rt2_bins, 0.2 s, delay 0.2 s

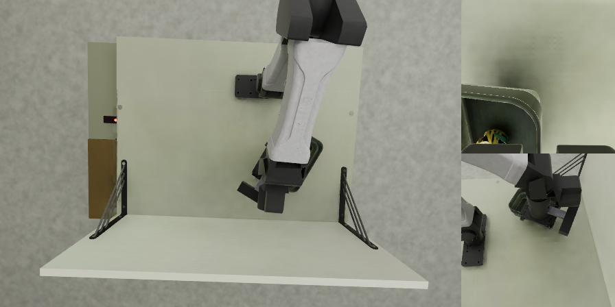R 194 37 75, 9 17 -98, -46 -87 -19, 3. Camera 154 -112 717, 8 1 -100, -4 100 1

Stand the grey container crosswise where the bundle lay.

0 127 110 128 129 128 108 255
